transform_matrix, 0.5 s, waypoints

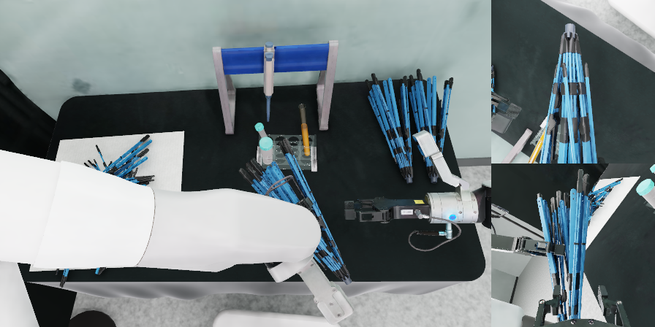R 358 -161 211, 4 98 -21, 57 -20 -80, 49. L 346 -37 227, 41 -13 -90, -48 81 -34, 53. Camera 152 -11 876, 42 10 -90, 3 -100 -9
right matrix: 0.821 0.569 0.036 0.358 0.094 -0.196 0.976 -0.161 0.563 -0.798 -0.214 0.211; gripper: 0.049
left matrix: -0.772 -0.484 0.411 0.346 -0.577 0.806 -0.133 -0.037 -0.267 -0.340 -0.902 0.227; gripper: 0.053

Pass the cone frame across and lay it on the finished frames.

right matrix: 0.821 0.570 0.037 0.349 0.093 -0.197 0.976 -0.110 0.564 -0.797 -0.215 0.199; gripper: 0.048
left matrix: -0.773 -0.482 0.413 0.346 -0.576 0.806 -0.136 -0.037 -0.267 -0.343 -0.901 0.227; gripper: 0.012
